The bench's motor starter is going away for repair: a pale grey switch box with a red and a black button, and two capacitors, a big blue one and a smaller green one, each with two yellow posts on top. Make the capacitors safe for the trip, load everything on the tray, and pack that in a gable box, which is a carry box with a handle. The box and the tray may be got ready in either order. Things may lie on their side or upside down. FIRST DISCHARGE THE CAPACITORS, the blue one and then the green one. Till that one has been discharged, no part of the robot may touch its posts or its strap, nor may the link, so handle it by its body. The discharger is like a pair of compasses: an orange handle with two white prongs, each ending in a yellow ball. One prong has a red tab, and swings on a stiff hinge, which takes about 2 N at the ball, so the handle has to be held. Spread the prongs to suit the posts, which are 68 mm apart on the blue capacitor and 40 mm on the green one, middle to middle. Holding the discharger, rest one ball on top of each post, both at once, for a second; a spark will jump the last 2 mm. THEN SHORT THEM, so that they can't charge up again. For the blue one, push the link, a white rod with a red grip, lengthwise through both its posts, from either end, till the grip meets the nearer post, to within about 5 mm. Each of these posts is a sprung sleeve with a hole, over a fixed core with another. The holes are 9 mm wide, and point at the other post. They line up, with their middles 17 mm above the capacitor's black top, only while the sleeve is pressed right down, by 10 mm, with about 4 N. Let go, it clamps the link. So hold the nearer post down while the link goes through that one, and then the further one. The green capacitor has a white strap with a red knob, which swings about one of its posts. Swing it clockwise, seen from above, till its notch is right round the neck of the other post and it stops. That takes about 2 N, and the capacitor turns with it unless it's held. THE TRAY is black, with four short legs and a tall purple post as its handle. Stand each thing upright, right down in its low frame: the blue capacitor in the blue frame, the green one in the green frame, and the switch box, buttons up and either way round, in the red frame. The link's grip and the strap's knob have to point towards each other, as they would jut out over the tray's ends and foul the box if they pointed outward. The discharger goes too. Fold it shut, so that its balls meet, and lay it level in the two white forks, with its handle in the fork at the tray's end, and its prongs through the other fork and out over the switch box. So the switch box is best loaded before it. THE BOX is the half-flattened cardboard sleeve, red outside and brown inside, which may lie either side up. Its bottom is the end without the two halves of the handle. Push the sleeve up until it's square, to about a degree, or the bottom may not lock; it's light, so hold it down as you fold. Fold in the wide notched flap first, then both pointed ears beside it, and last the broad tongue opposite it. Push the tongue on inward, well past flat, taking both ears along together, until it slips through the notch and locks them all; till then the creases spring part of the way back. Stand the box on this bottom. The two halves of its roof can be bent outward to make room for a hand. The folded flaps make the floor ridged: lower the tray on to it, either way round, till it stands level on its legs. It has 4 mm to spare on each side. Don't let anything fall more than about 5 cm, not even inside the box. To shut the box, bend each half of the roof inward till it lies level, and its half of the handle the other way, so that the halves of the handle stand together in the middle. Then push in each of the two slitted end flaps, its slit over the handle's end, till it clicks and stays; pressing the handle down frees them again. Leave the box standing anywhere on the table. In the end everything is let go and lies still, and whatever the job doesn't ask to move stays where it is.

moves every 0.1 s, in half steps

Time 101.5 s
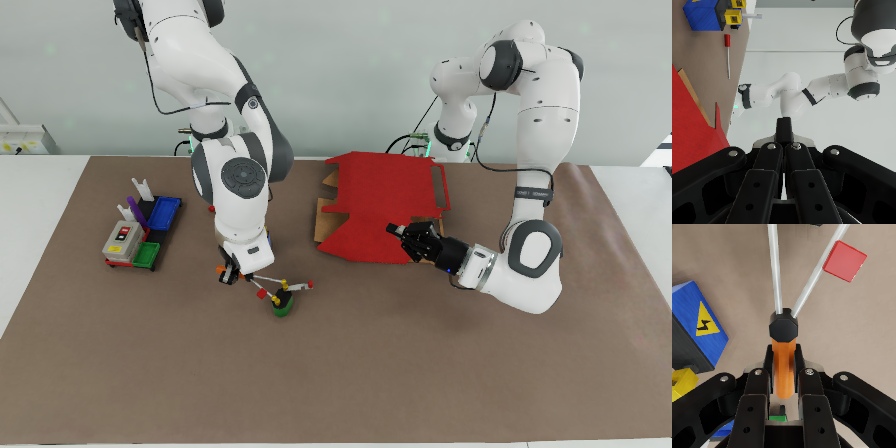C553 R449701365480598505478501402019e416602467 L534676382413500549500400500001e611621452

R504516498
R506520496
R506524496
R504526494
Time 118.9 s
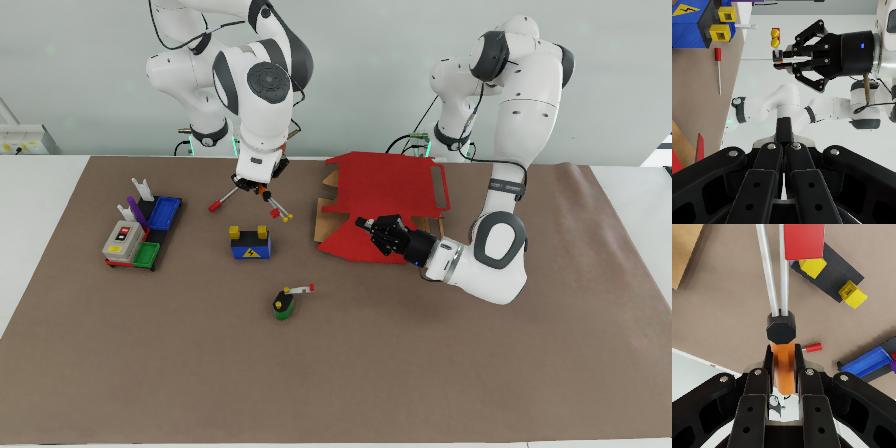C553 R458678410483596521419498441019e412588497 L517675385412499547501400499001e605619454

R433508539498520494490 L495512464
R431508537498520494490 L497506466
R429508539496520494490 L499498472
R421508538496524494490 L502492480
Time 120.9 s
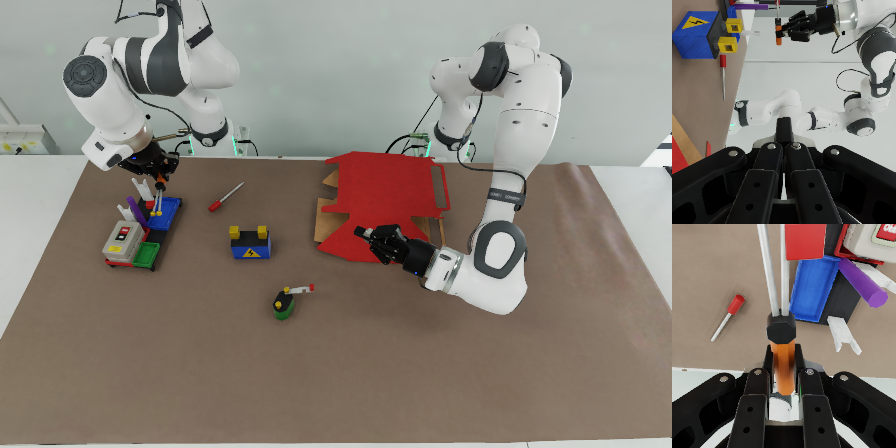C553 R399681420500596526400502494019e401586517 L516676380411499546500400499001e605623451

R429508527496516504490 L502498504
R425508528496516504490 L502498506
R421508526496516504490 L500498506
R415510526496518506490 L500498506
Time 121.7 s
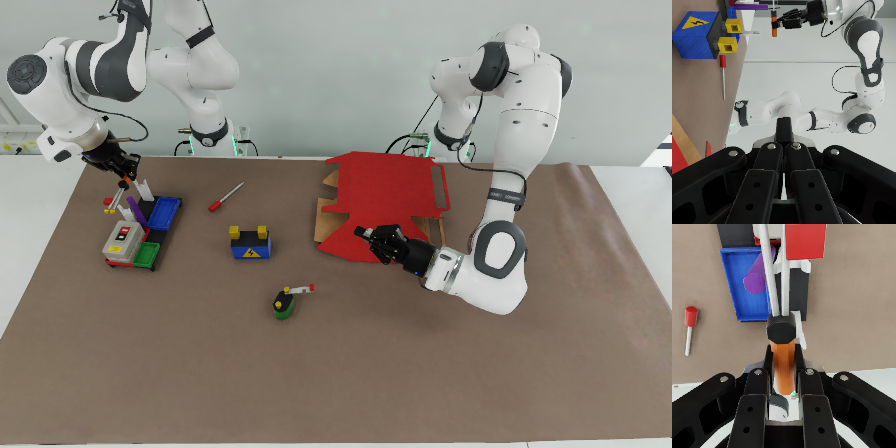C553 R378685423505597525401502513019e400586519 L516676380411499546500400499001e605623451

R486538514 L502498506
R490536510 L500498506
R494534508500496506490 L500498504
R494532508500496506490
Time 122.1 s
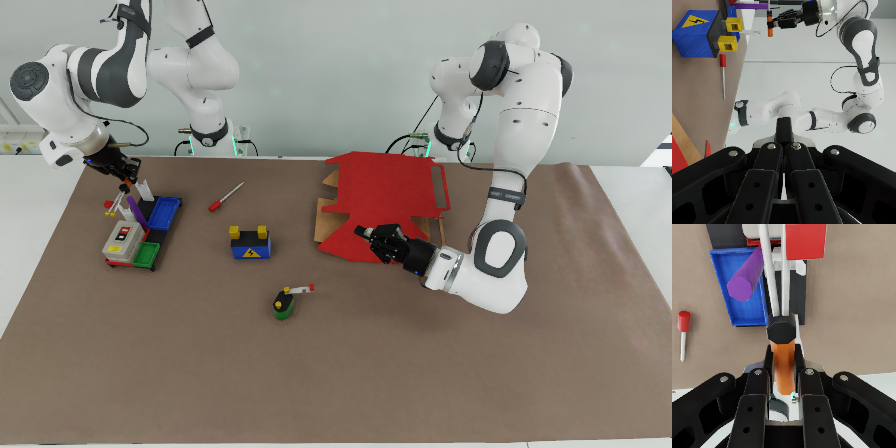C553 R377690424506597524401502514019e399586518 L516676380411499546500400499001e606623451

R494532506500496506490
R494530506500496506490
R492530508
R494524508
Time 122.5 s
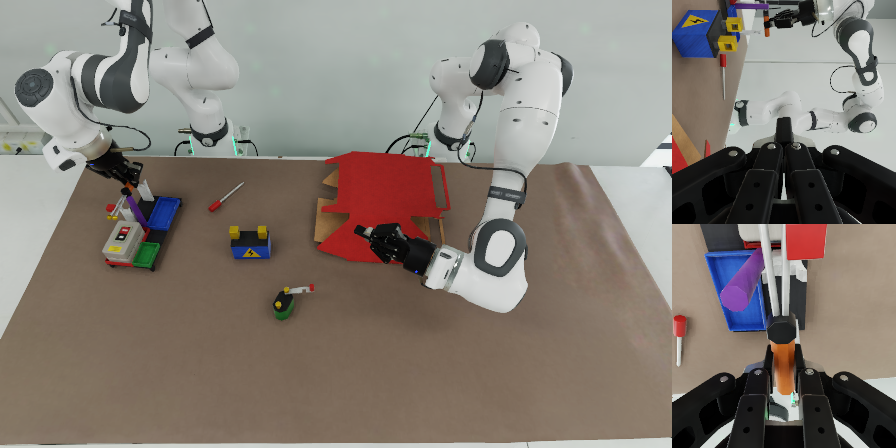C553 R377693424505597524401502514019e399586517 L516676381411500546500400499001e606622452

R494518508
R494514508
R494510508
R494510508
R494510508
R494510508
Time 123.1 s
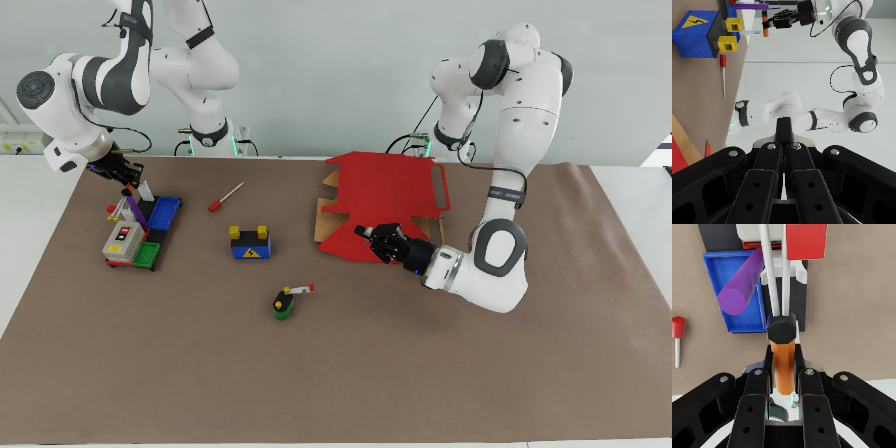C553 R377694424505597524401502514019e399586517 L516676381411500546500400499001e606622452

R494510508
R496508506
R498504506
hold
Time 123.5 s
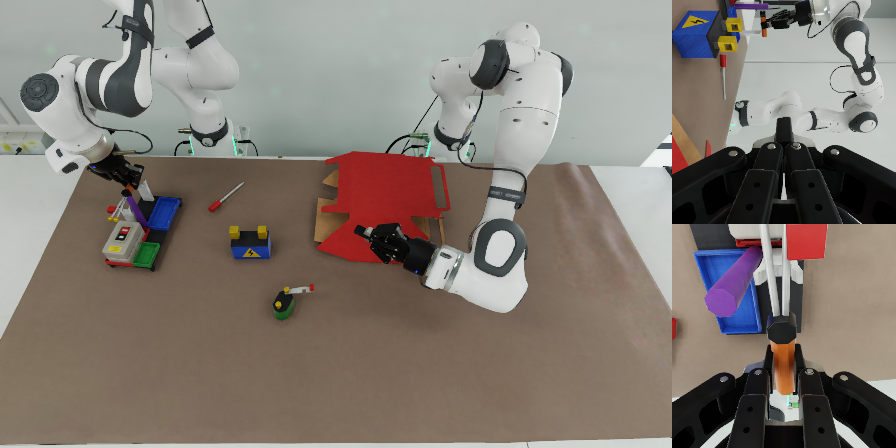C553 R376695425503597525401500513019e399586517 L516676381411500546500400499001e606622452

hold
hold
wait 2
R502498502
hold
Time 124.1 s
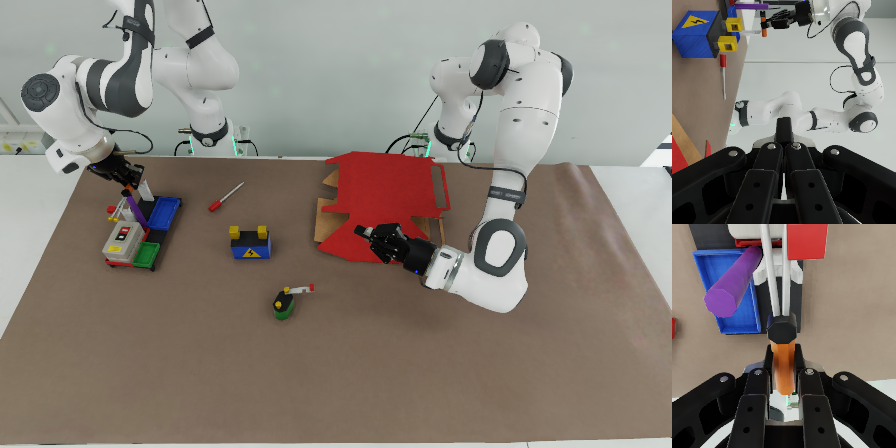C553 R376695424503597525401500512019e399586517 L516676381411500546500400499001e606622452

hold
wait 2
R504506502498502500490
R506516500496504500490
R506524500
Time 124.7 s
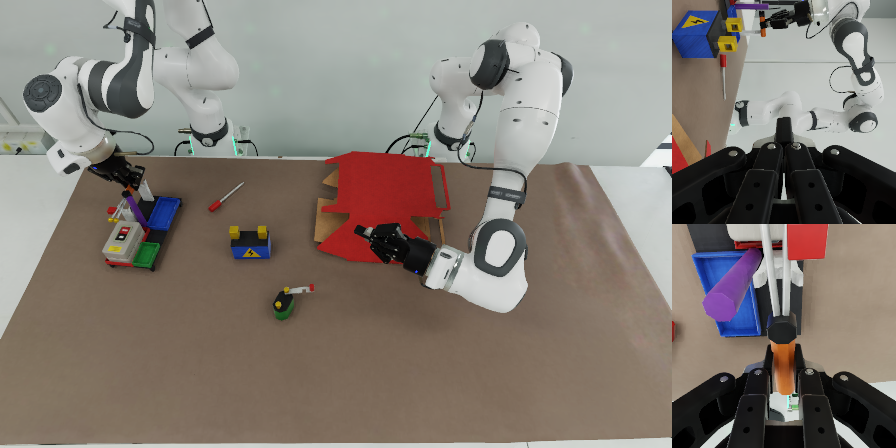C553 R376696424503597524401499513019e399586517 L516676381411500546500400499001e606622452

R506530502
R504532502
R504532500
R502524500
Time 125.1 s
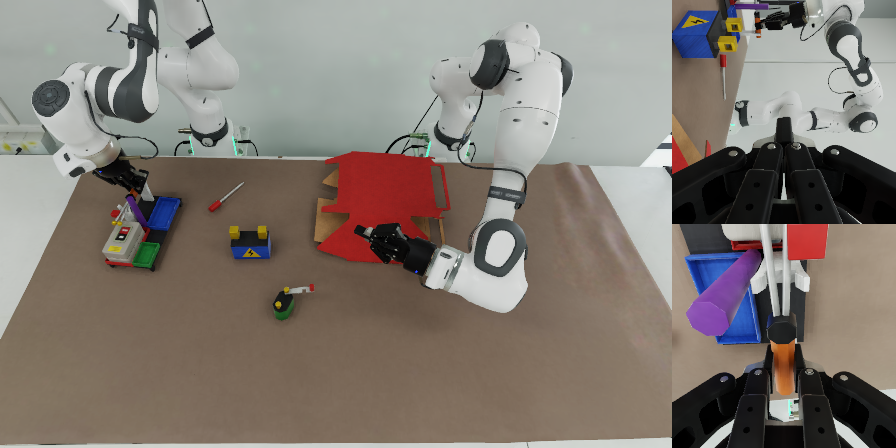C553 R377701425503597522401499513019e399586517 L516676381411500546500400499001e606622452

R502516498
R500508496500500498514
R500506494500500498512
R500506494500500498512
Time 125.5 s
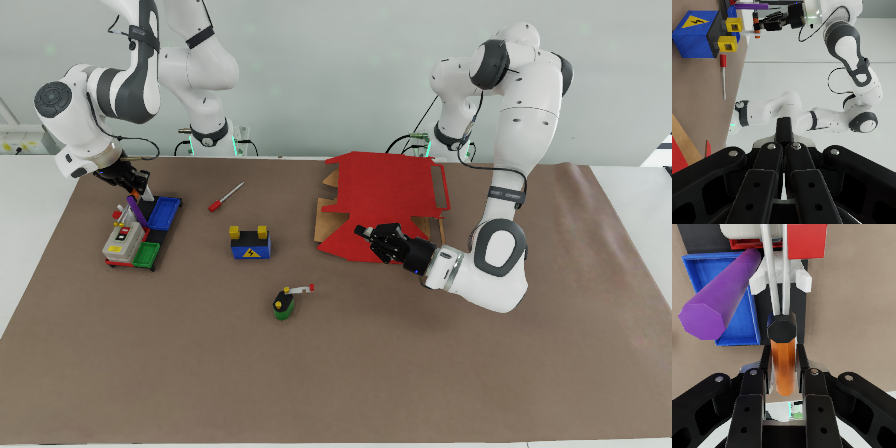C553 R377701425503598522401500513028e399586517 L516676381411500546500400499001e606622452

R500506494502500498506
R500506496
R500506496
R500506496
R500506496
R500506496
R500504496
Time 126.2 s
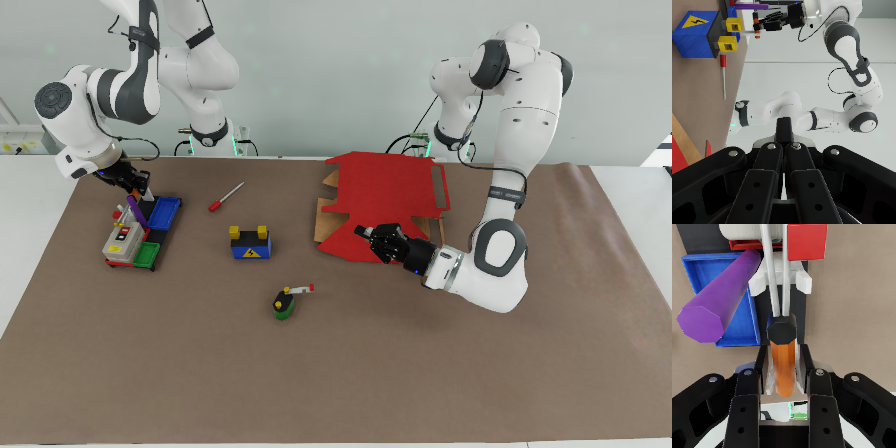C553 R377702425503597522401499513031e399586516 L516676381411500546500400499001e606622452

R500504496
R502472494
R502442492
R516428484498506500500
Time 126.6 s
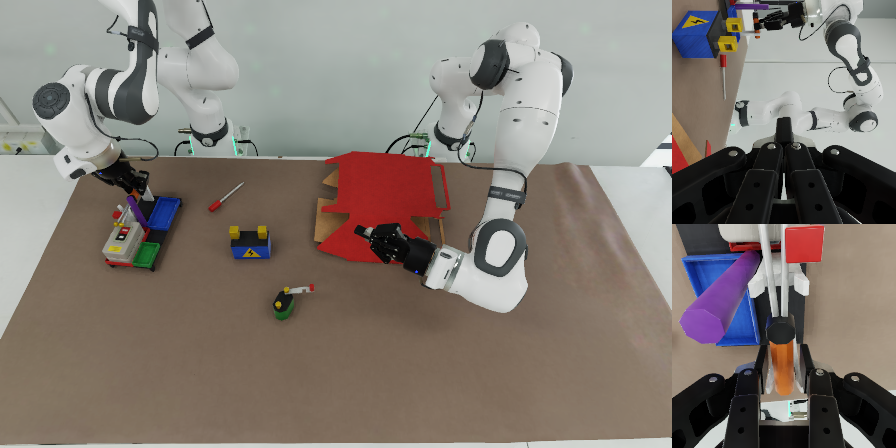C553 R376700424502597523401499514031e399586516 L516676381411500546500400499001e606622452

R534422481498510500500
R561436473496518502500
R585450468496524502500
R601462462496526502500
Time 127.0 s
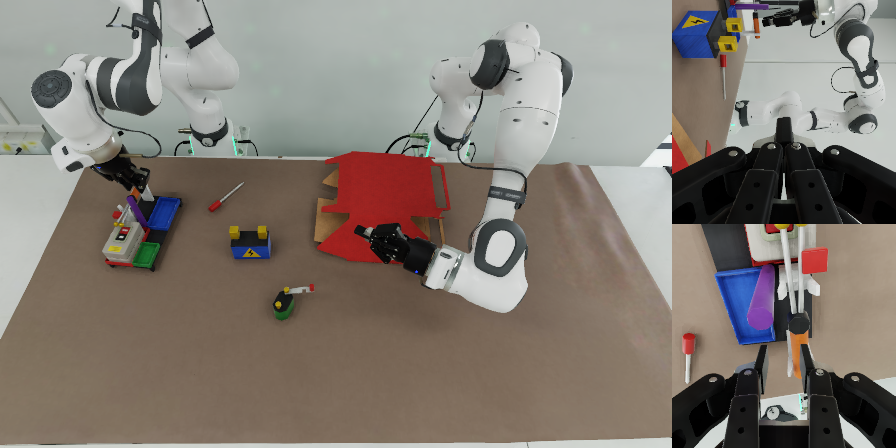C553 R382693419500598521402496521031e401586517 L516676381411500546500400499001e606622452

R581472474498520498500
R581480472498522496500
R583486466498526496500
R593490456498528496500
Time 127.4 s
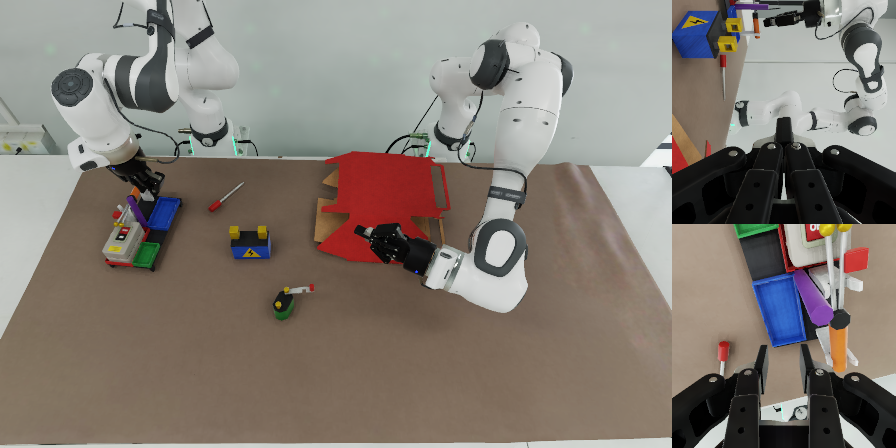C553 R393691415500598518405494532031e402586516 L516676381411500546500400499001e606622452

R579494460498522496500
R583498454498522496500
R585502450498526498500
R595502444496528498500
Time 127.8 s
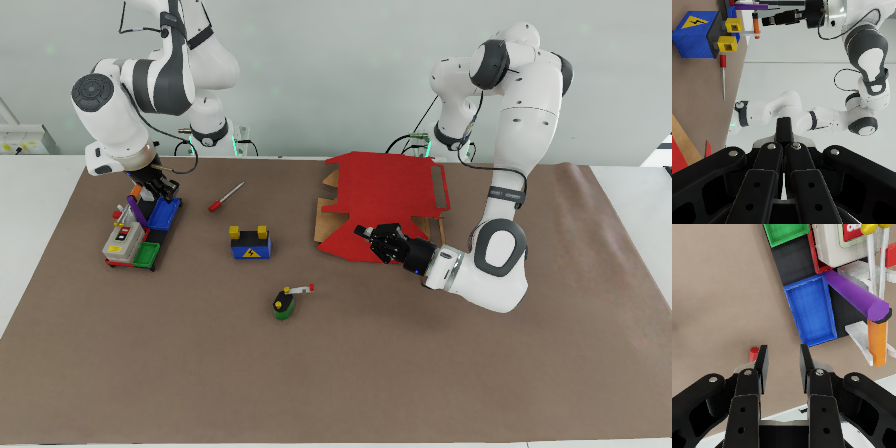C553 R403691410500599517410493542031e403586513 L516676381411500546500400499001e606622452

R581500454498522496500
R585500452498524496500
R587500450496526496500
R597500444496528496500
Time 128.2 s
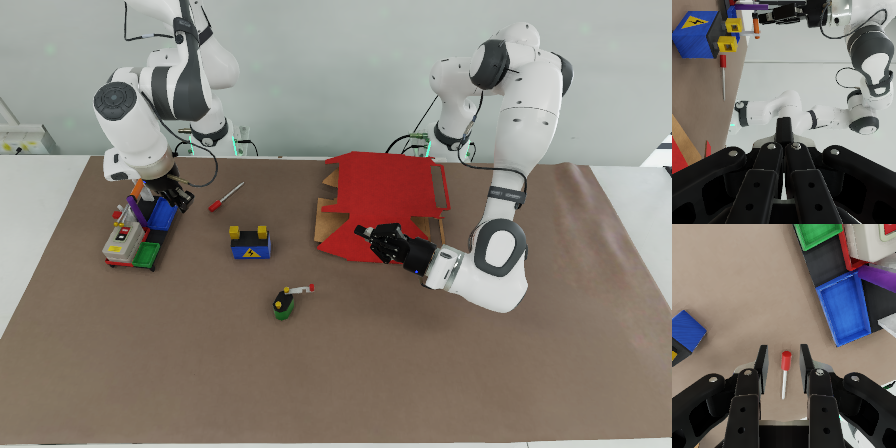C553 R413691404500599515415492552031e404586507 L516676381411500546500400499001e606622452

R583498456496522496500
R585500454498524496500
R587500452498526496500
R597500446496528496500
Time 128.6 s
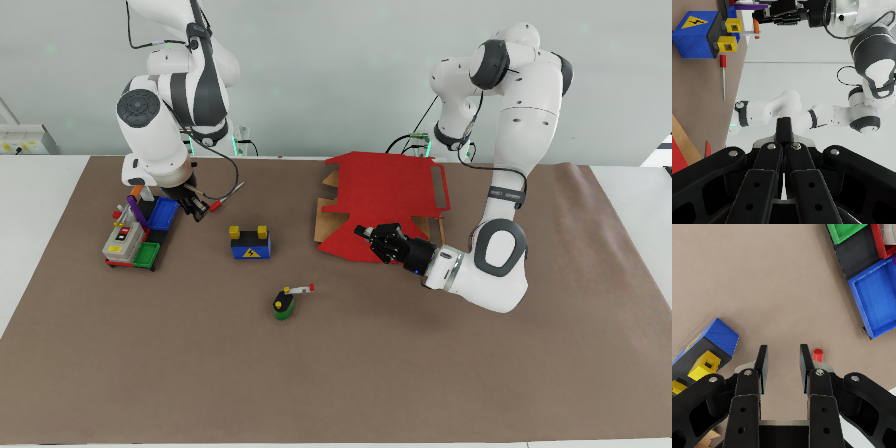C553 R423692399500599513422492562031e406587502 L516676381411500546500400499001e606622452

R583498456498522496500
R587500454498524496505
R589500452498526496505
R597500446496528498505
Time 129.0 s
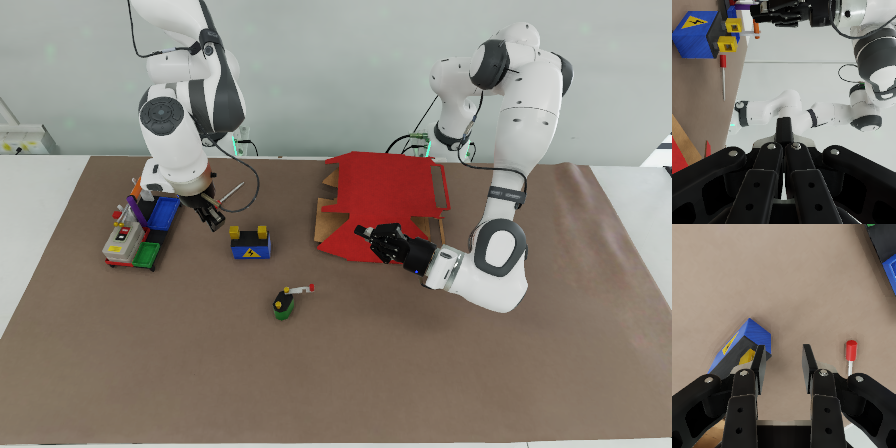C553 R434693393500599510430492571035e407588496 L516676381411500546500400499001e606622452

R581500456498522498500
R583500454498522498500
R583502450498524500500
R589502444496528500500
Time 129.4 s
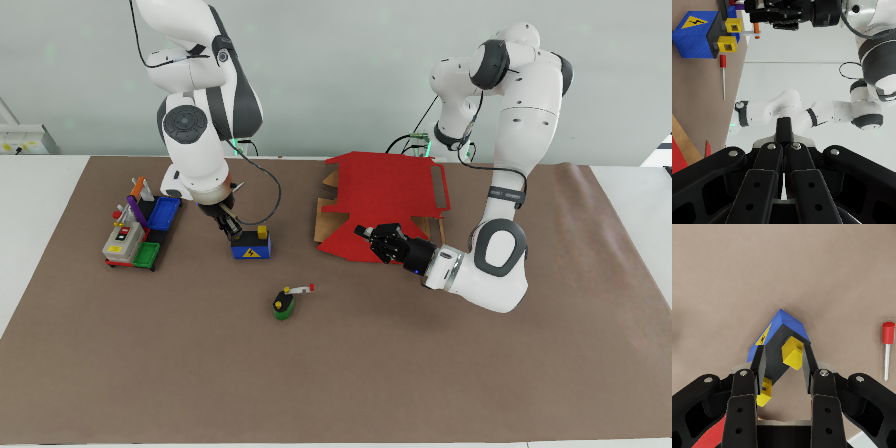C553 R445693387501600509439494579036e409590490 L516676381411500546500400499001e606622452

R573502454498520500500
R575504452498520502500
R575506448496522502500
R585506442496526504500
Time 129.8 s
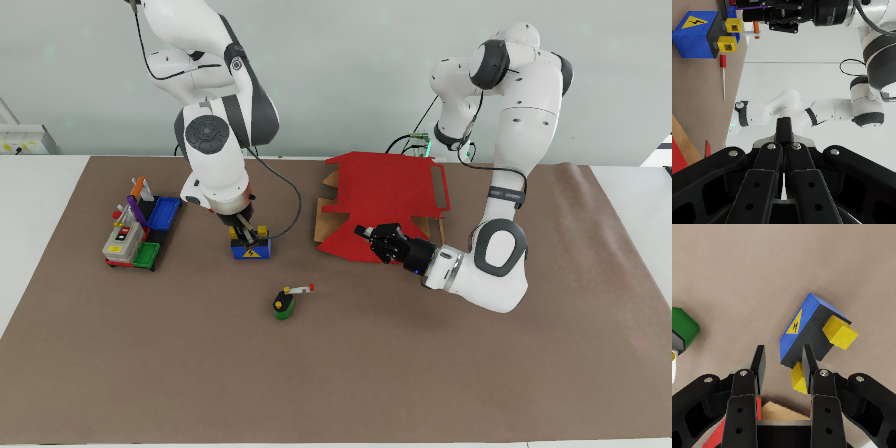C553 R456694382502600508448495585036e412592483 L516676381411500546500400499001e606622452

R569506451496520504500
R573506450496520504500
R575508448496522504500
R583508442494526504500
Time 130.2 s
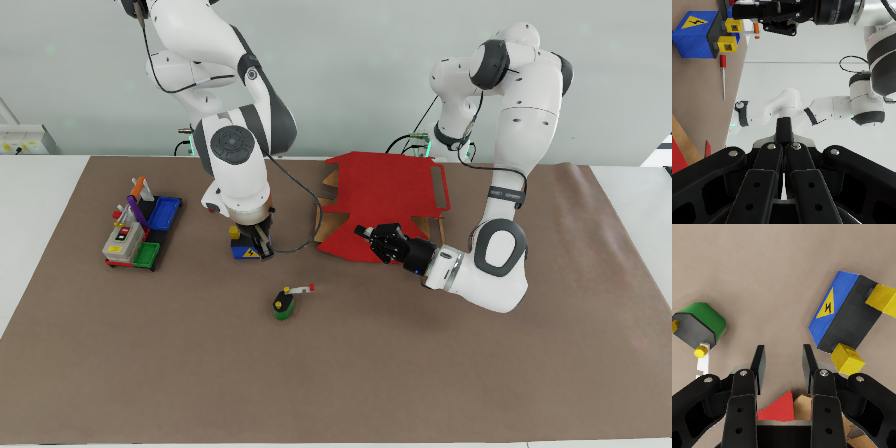C553 R466696376502600506458496591036e415596477 L516676381411500546500400499001e606622452

R569506451496520504500
R573508450496520504500
R577508448496522504500
R581506446496524504500
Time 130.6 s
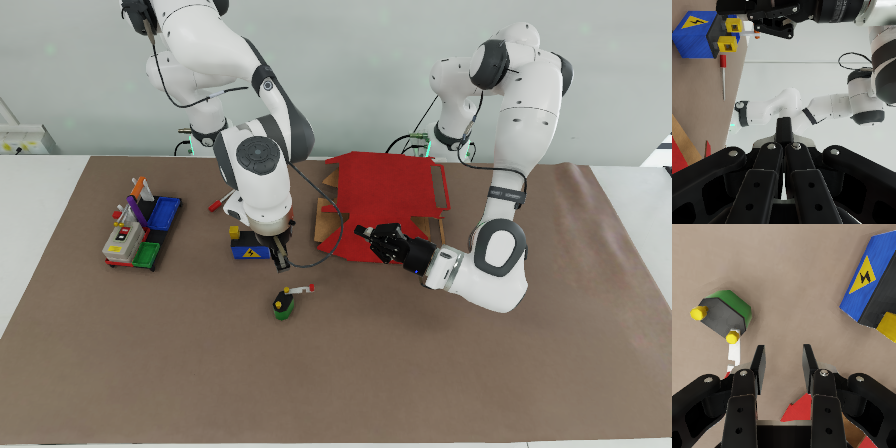C553 R476698370502600503469498595036e419600470 L516676381411500546500400499001e605622452

R569504455496520504500
R561504459498518504500
R549502463498516506500
R543500467498516506500
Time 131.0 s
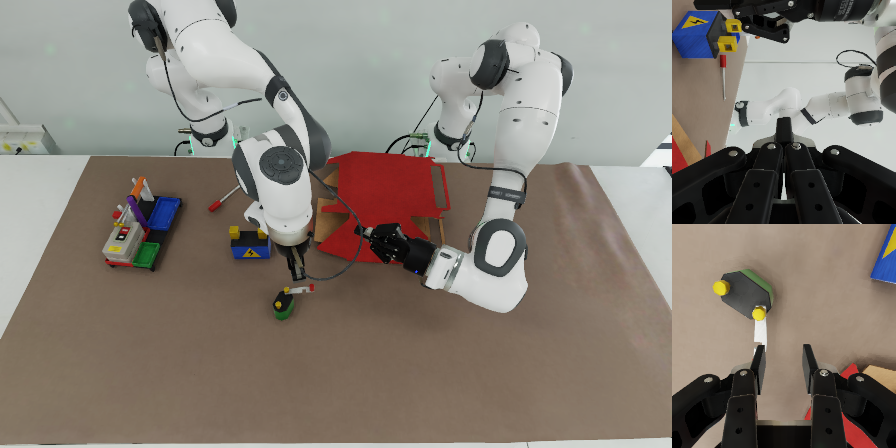C553 R485699365503600501477499597036e423606465 L516676381411500546500400499001e605622452

R539498471498514506500
R533498475500512506500
R526498479500508506500
R522498480500508506500
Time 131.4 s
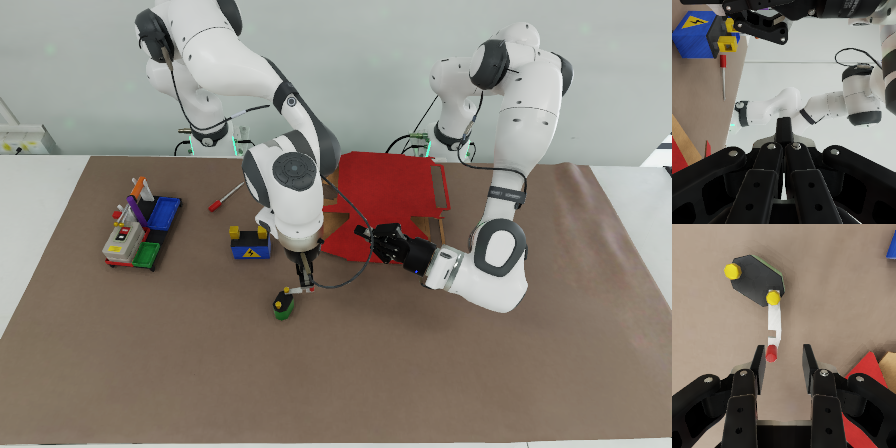C553 R490700362502600501483500598036e426609462 L516676381411500546500400499001e605622452

R522498482498506506500
R522498484498506506500
R522498486498506506500
R516496488500506506500
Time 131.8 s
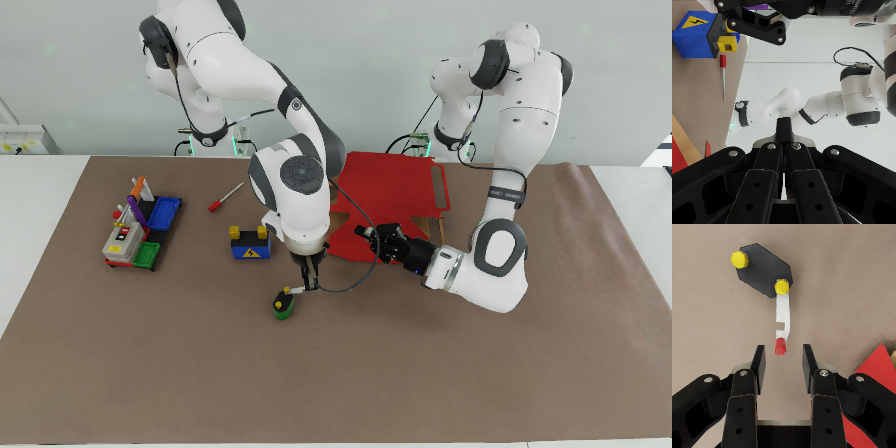C553 R493700360502600500485500599036e428611460 L516676381411500546500400499001e605622452

R510496492500504506500
R506494492
R504494494
R502494496
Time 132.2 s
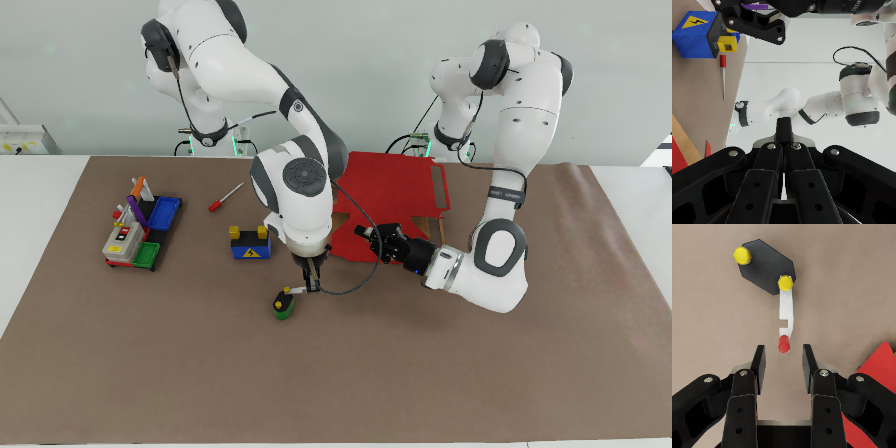C553 R493700360502600500486500599036e428612459 L516676381411500546500400499001e605622452

R502494498
R502494498
R504494498
R504494498
R504494498
R502494498
R502496498
R504496498
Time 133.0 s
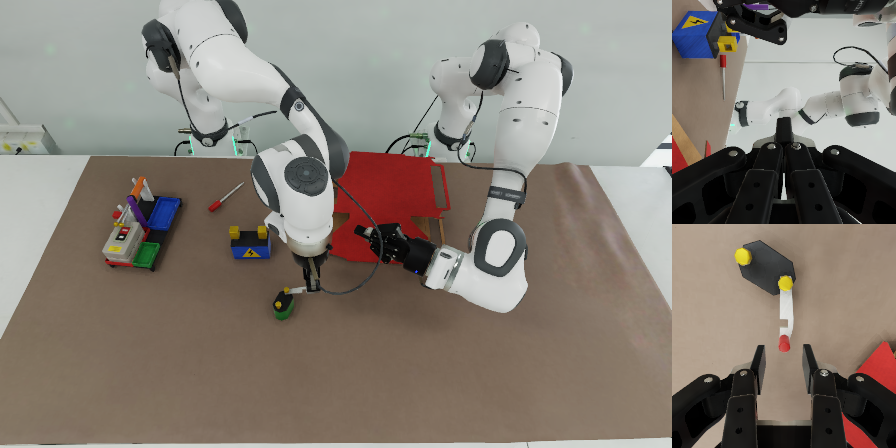C553 R493700360501600500486500599036e429612459 L516676381411500546500400499001e605622452

R502498498
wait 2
R502496498
R504510498
R504520498
R504528498
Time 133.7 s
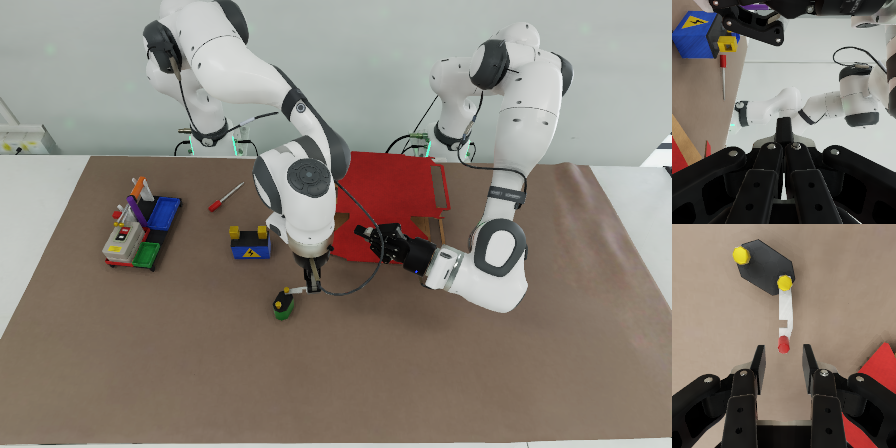C553 R493701360500600501486499599036e429613459 L516676381411500546500400499001e605622452

R504530496498502500500
R504522494
R504518494
R502518496
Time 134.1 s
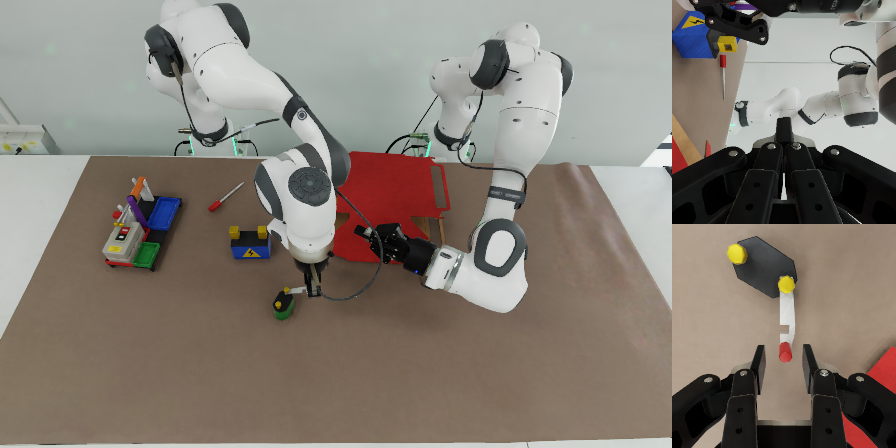C553 R494705359500600501487499599036e430614458 L516676381411500546500400499001e605622452

R502518498
R502520500
R502518500
R502512502
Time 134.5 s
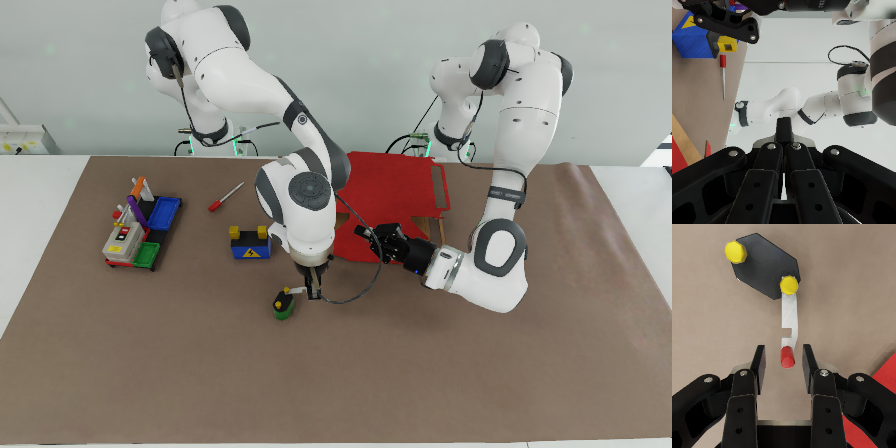C553 R494707359500600501487499599036e430615457 L516676381411500546500400499001e605622452

R502508502
R500504502
hold
hold
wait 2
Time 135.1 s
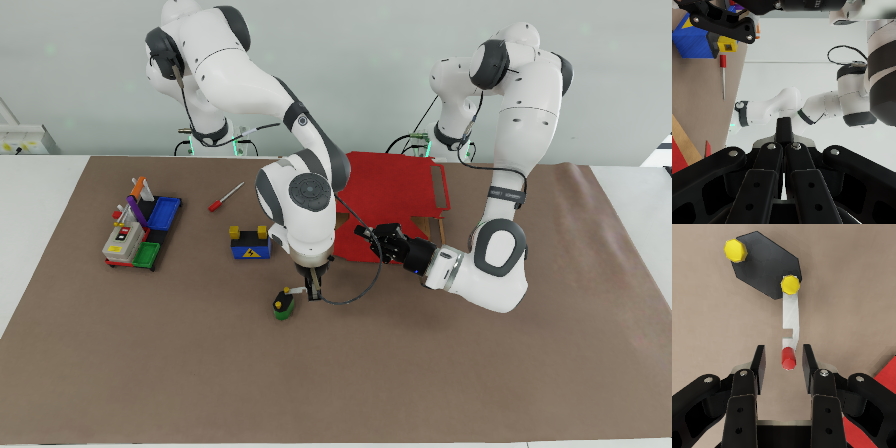C553 R494708359501600501487499599036e430615457 L516676381411500546500400499001e605622452

hold
R498498504
R498496504
R496492504
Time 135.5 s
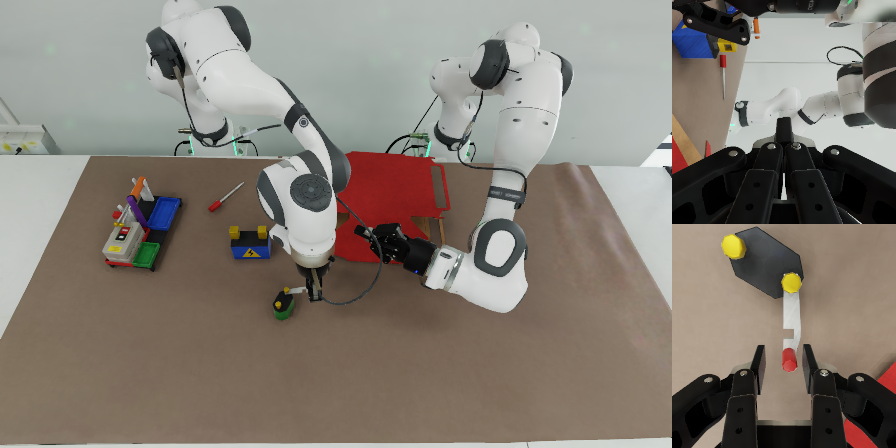C553 R494709359501600500487500599036e430615457 L516676381411500546500400499001e605622452

R496492504
R496492504
R496492504500500502465
R496492504500500502465
R496494504500500502465
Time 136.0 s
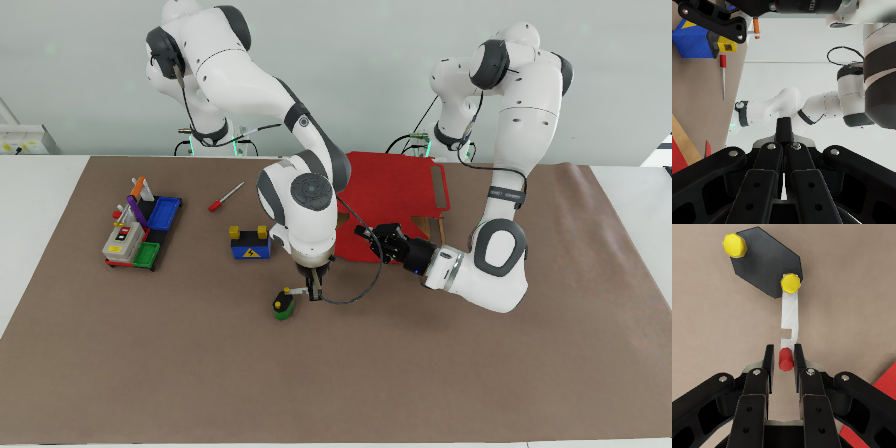C553 R494709359500600500487501599017e430615458 L516676381411500546500400499001e605622452

R496494506502500500480
R496496504502500500487
R496496504502500500487
R496496504502500500487
R496496504
R496496504
R496496504
R496496504
R494466506502496500490
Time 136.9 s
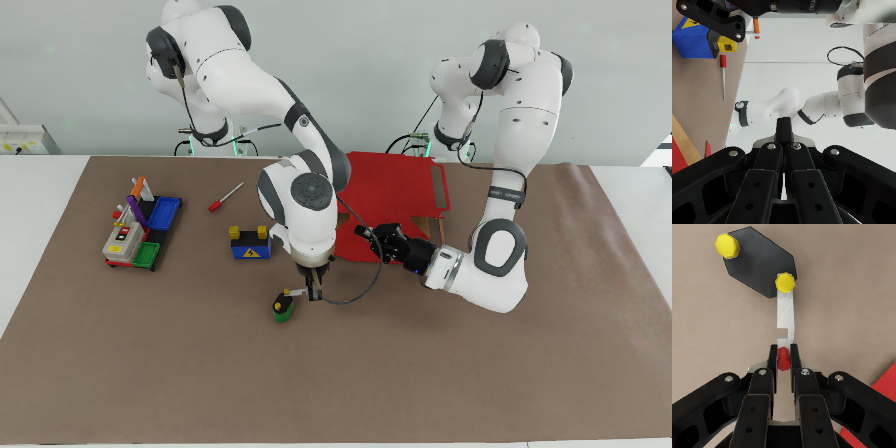C553 R494708359500600500487500599013e430615458 L516676381411500546500400499001e605622452

R494438508502492500490
R486428512500476500490
R482430512500460498490
R476446513502450498490
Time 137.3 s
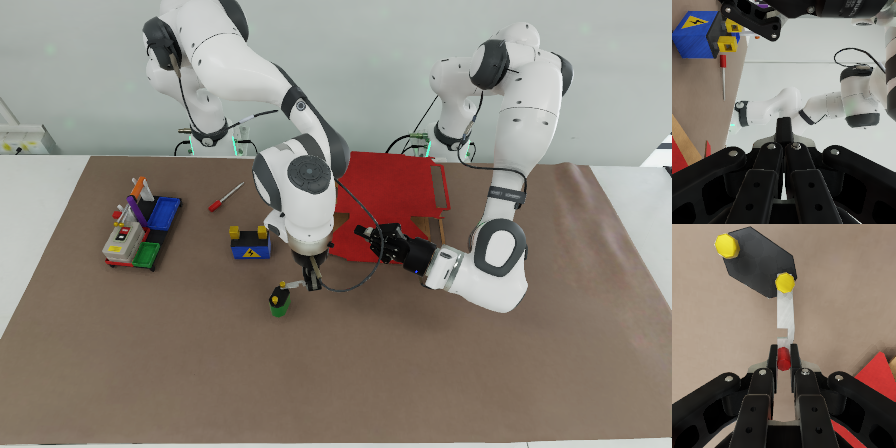C553 R492699360499600499477501597013e429611461 L516676381411500546500400499001e605622452

R474462517502444498490
R474472519502442498490
R474474521502442498490
R474472521502442498490
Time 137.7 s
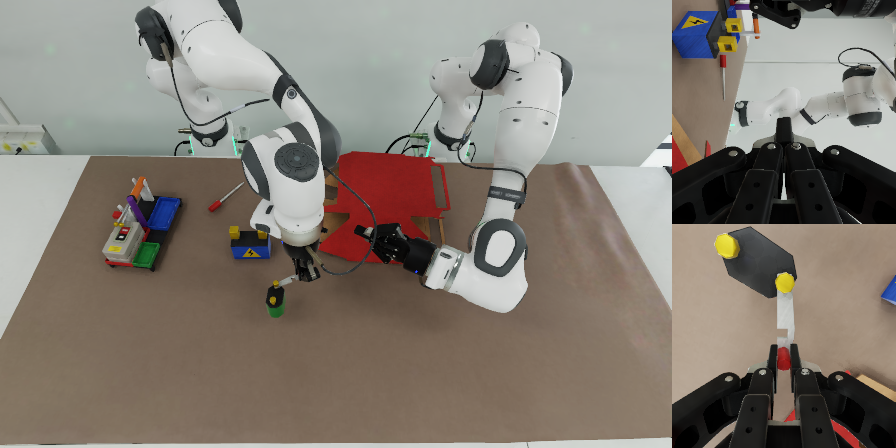C553 R487695362499600500451500587013e425608463 L516676381411500546500400499001e605622452

R474470521502442498490
R474468521502442500490
R474468521500442500490
R474468521500442498490 L494500500514494496514
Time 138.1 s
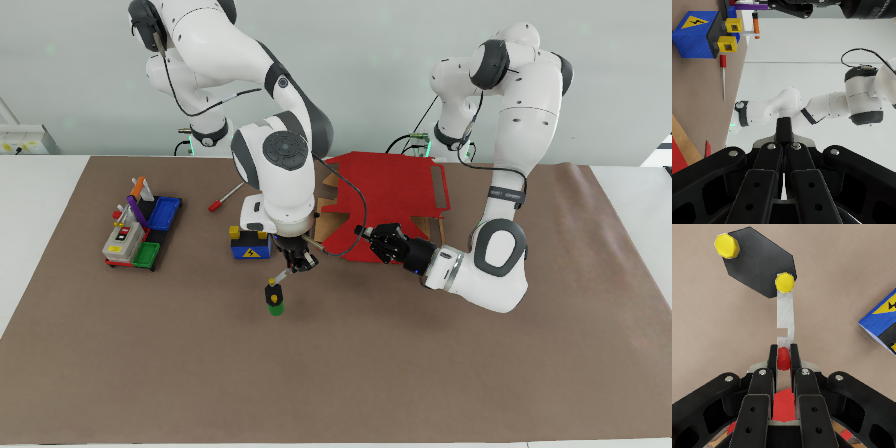C553 R483690364500600500428499570013e422604466 L516676381411499546500400499001e605622452

R474468519500442498490 L488500500528486493508
R472468519500442500490 L482500500540480487514
R474468519500442500490 L478502500544476483500
R474468519500442498490 L478502502546474483516
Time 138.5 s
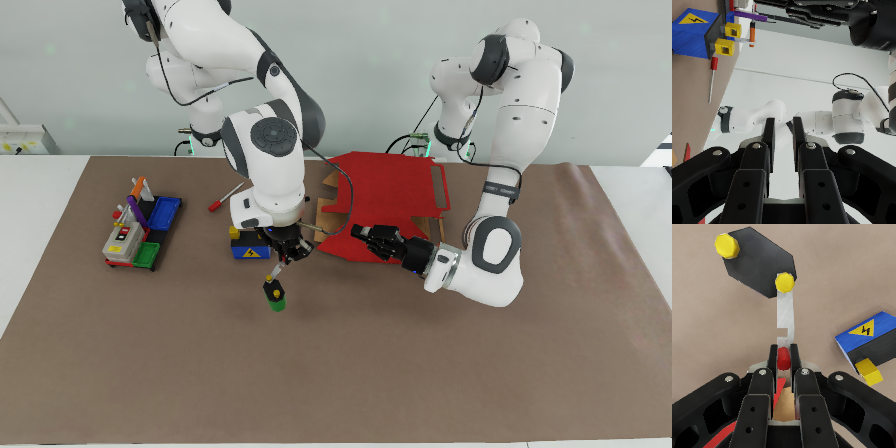C553 R479686367499600500412499547013e420601469 L514676380408495538497402480016e605619454

R474468519500442498490 L478500502548474481509
R474468519500442498490 L478502504548474483516
R476468521502442498490 L476502503550474483508
R478466522502442498490 L476502503550476483514
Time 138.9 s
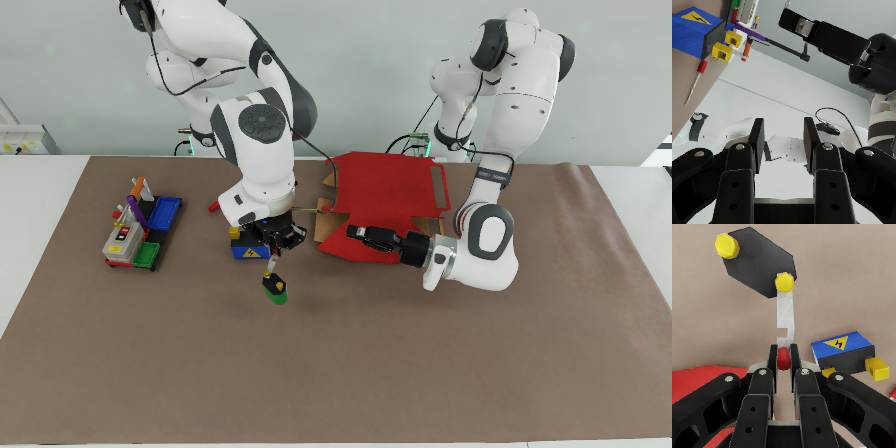C553 R474682369499600500402499520013e417598473 L511675379403494525494410457033e604614458

R478466522502442498490 L474504505550476485507
R480466520500442496490 L474502505550476487512
R480466520500444496490 L474502505552476489506
R480466522502444496490 L476502505552476491511
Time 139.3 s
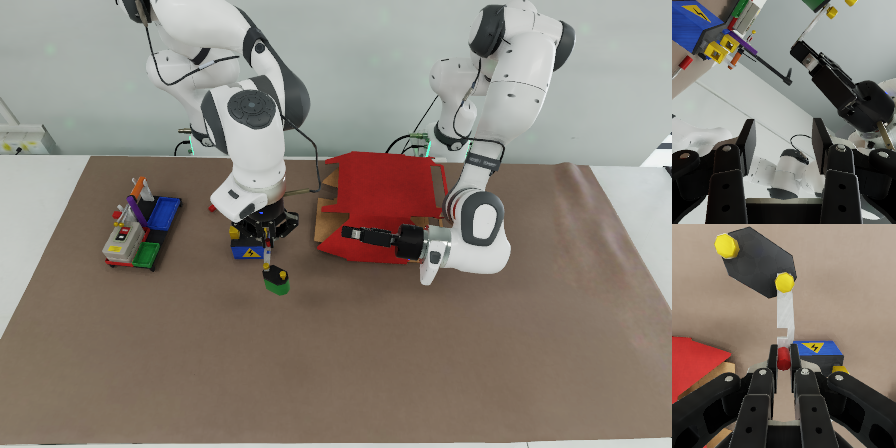C553 R469678371498600500400498492013e415596477 L508675379401494511497424435046e603609463

R480466522502444494490 L476502505552476491506
R482466522502442494490 L476502505552476493509
R484466522504442492490 L474502505552478495500
R485464524504442492490 L474502505552478497507
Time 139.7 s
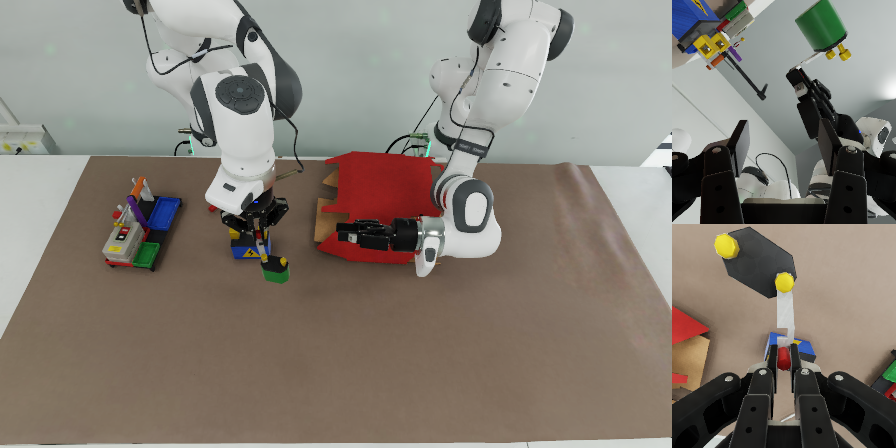C553 R464674373496600499407496464013e414594481 L505676378400494498505444418055e602605468

R487464524504444492490 L474502505552478499500
R489464524504444492490 L474502503552478501506
R489464526504444490490 L474502505552478501500
R489466526504444490490 L472500505552478501506
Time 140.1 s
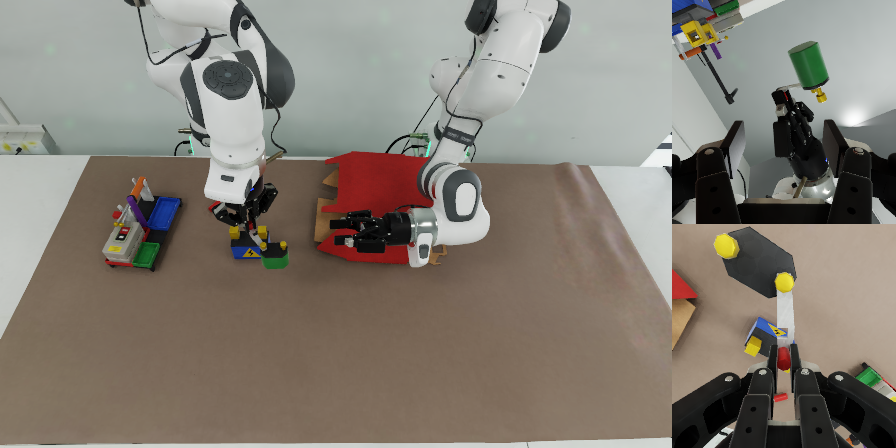C553 R459669376496600500420496440013e412592485 L502676377401494485516467407061e600602472

R487466524504444490490 L470500505552478503500
R498474520504460490490 L462498503552478503506
R506482514504476490490 L456498501552478503500
R514488510502486490490 L448498497538484501500
